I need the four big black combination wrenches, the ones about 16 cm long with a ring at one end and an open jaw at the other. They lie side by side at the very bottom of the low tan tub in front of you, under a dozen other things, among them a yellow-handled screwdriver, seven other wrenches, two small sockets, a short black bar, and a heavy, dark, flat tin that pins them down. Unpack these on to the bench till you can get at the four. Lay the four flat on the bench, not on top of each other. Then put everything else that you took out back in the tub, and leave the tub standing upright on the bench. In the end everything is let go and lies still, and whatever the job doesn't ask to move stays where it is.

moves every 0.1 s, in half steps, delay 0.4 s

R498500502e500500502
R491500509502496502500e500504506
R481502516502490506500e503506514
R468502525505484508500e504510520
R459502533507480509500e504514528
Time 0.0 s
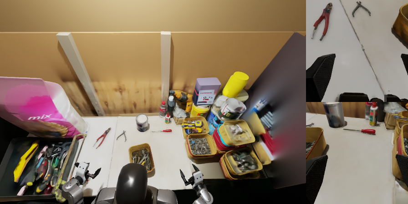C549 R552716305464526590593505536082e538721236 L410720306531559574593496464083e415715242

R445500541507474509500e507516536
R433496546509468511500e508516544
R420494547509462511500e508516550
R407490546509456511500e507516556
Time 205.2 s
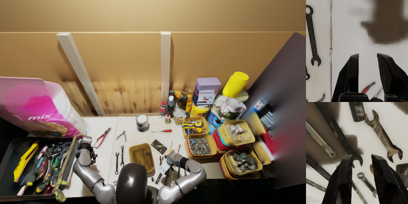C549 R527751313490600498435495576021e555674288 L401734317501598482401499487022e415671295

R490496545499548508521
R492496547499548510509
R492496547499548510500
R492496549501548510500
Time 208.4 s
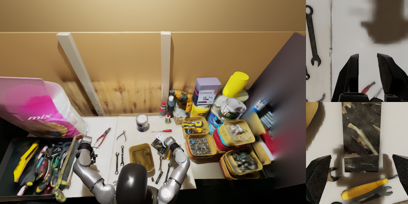C549 R518751350473594519566503575074e540684304 L401734317501598482401499487022e415671295

hold
hold
hold
R495526506
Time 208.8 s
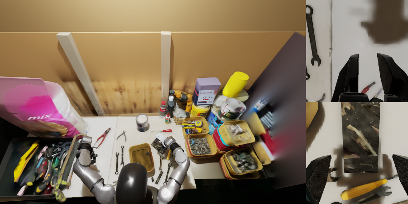C549 R518750350473594520566503575074e540685304 L401734317501598482401499487022e415671295

R489550511
R487564515
R495558516
R499544514
R505534510
R508524505
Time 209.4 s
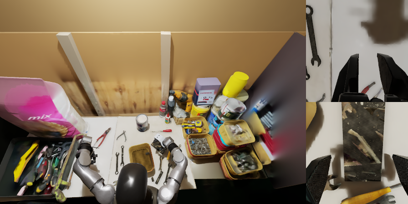C549 R515756351473594519565503576074e537688305 L401734317501598482401499487022e415671295

R508520501
R510514499498500496475
R508510497498500496475
R510508495498500496485
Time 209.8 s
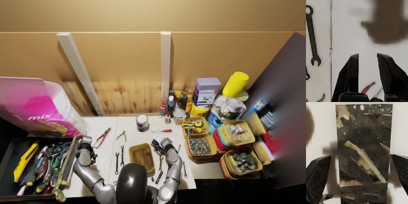C549 R513763354472594520566503575074e532694307 L401734317501598482401499487022e415671295

R507508493498500498488
R507508493498498498488
R507508493498498498488
R507478493
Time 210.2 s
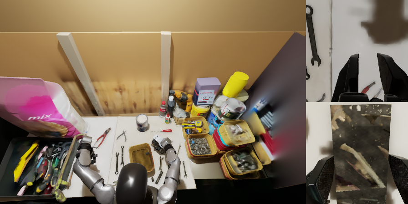C549 R513764355472594521566503575062e530696307 L401734317501598482401499487022e415671295

R507450491
R497432492498482500490
R482426501500464504490
R484428501502454504490
R494430502502454500490
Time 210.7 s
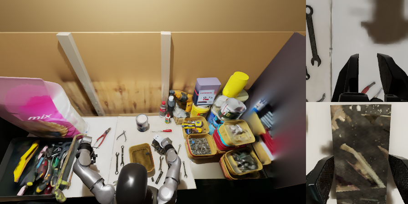C549 R515763353474595520566502575062e531694307 L401734317501598482401499487022e415671295

R494430502502454502490
R492430503502452502490
R490440497504456502490
R481450489504458500490
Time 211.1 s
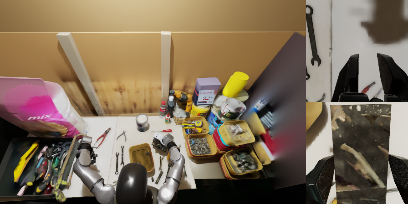C549 R515751353471595514551504586062e534686307 L401734317501598482401499487022e415671295

R481468491502472502490
R484482497502486502490
R492488505
R495488506
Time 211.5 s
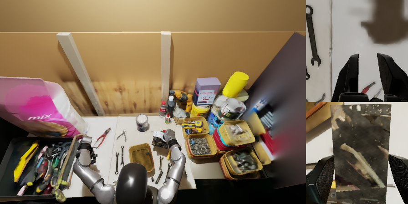C549 R514741352468595505527504596062e535682307 L401734317501598482401499487022e415671295

R495488506
R495486506
R495490506
R494492504
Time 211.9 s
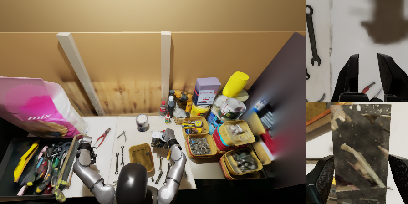C549 R513740350468595501518505598062e535680307 L401734317501598482401499487022e415671295

R496496502
R498496502
hold
hold
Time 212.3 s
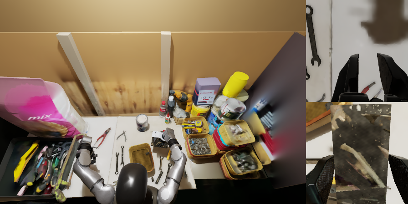C549 R513738351468595502518504598062e535680307 L401734317501598482401499487022e415671295

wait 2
R485500485500486500490
R470500472500470500490
R456502457500458500490
R452504454498454500490
R454504452498454500490
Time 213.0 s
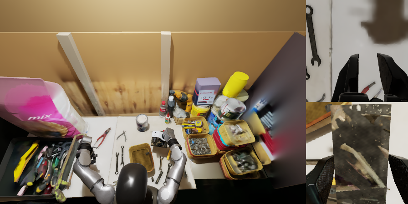C549 R512738351467594503517503598062e535679307 L401734317501598482401499487022e415671295

R452506452498452500490
R452506448498452498490
R452504450500452498490
R452504448498452498490
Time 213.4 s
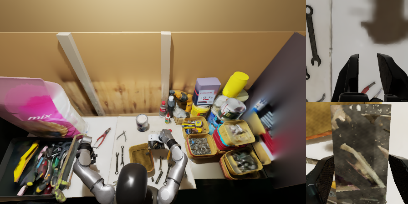C549 R505737345466594496495503600062e536678306 L401734317501598482401499487022e415671295

R452506450498452500490
R454504450498452500490
R454504450498452500490
R452504450498452500490
